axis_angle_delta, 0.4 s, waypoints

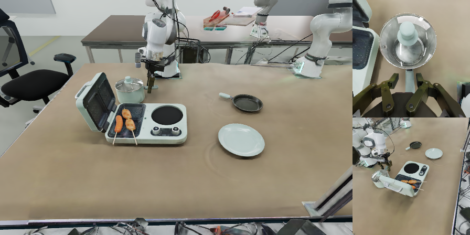R 304 -100 61, 0 -22 -98, -99 -14 3, 54. Camera 1247 35 619, -77 2 -64, 2 100 0

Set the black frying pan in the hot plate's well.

position: -0.8 6.2 5.7; rotation: 0.01 -0.04 1.00 15.2; gripper: 5.4
